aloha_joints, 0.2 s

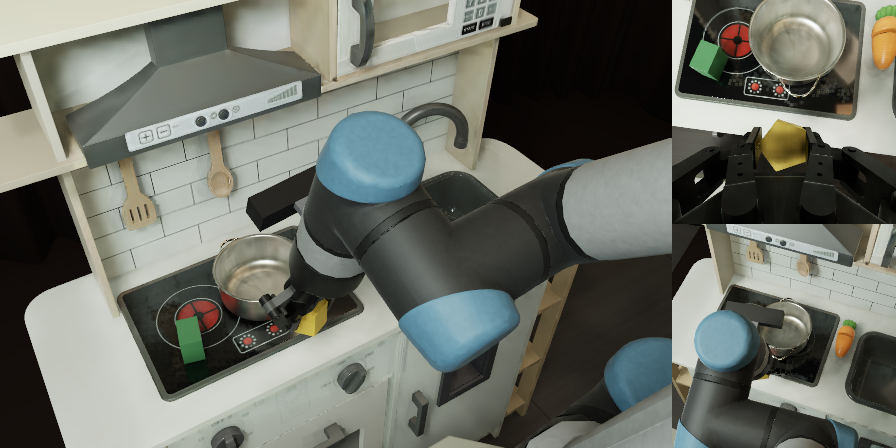R joints -175 -107 153 -156 -89 -3, 316 163 107, 35 4 -94, 14 -99 1, 36. Camera -111 376 671, 64 -37 -68, -50 -86 0
[-3.060, -1.867, 2.667, -2.723, -1.561, -0.059, 0.42]

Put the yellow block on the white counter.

[-3.280, -1.781, 2.670, -2.755, -1.521, -0.175, 0.00]
